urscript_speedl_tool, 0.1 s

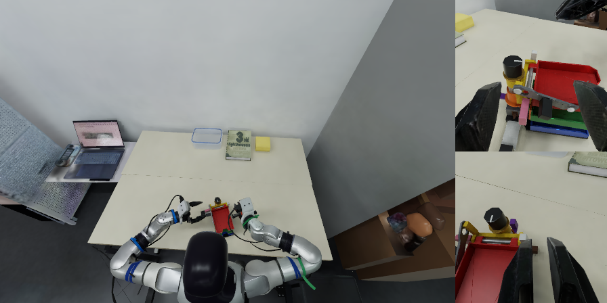R 25 831 341, -42 46 78, 90 14 41, 10. L -132 839 323, 89 26 38, 40 0 -92, 59. Camera 1021, -2 79 62, 100 2 0

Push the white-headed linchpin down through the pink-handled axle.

speedl(in_tool([-0.053, 0.050, 0.047, 0.50, -0.22, 0.36]), a=5) # right
rq_move(255) # right
speedl(in_tool([0.000, 0.000, 0.000, 0.00, 0.00, 0.00]), a=5) # left
rq_move(66) # left
